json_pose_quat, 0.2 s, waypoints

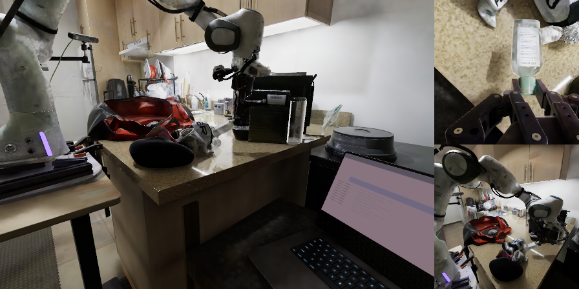R 568 -314 127, 5 23 -97, 62 75 21, 25. Camera 2 -862 247, 63 73 -27, 76 -65 0
{"arm": {"position": [0.568, -0.314, 0.127], "rotation": [0.014, -0.332, -0.936, -0.115], "gripper": 0.025}}

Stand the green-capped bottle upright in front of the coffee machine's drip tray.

{"arm": {"position": [0.577, -0.309, 0.143], "rotation": [-0.086, -0.221, -0.960, -0.145], "gripper": 0.000}}
